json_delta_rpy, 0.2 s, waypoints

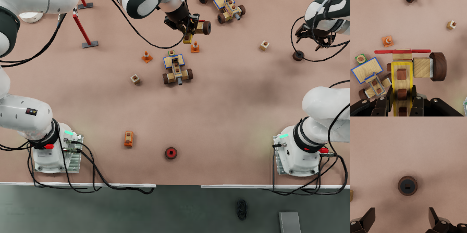R 420 -590 112, -1 2 -100, -44 -90 -2, 87. L 364 -42 280, 1 -37 -93, -22 -91 36, 31. Camera -264 -1 1123, 31 1 -95, 1 -100 0

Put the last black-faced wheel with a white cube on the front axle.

{"right": {"position": {"x": 5.0, "y": -9.4, "z": -32.4}, "rotation": {"roll": -1.0, "pitch": -0.5, "yaw": -1.6}}, "left": {"position": {"x": 0.0, "y": -0.1, "z": 0.0}, "rotation": {"roll": -0.1, "pitch": -0.1, "yaw": 0.1}, "grip": 0.00}}
